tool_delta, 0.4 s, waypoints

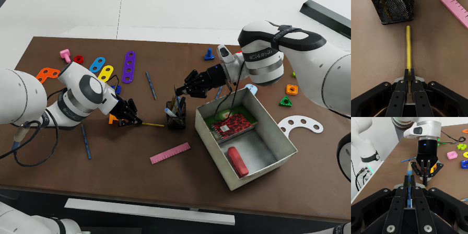R -1 643 481, -93 29 -25, -19 21 96, 6. L -170 830 472, 56 82 -10, -16 0 -99, 6. Camera 847, -2 86 51, 100 2 0

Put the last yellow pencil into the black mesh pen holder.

R468501505498497500497 L517499476498498489494
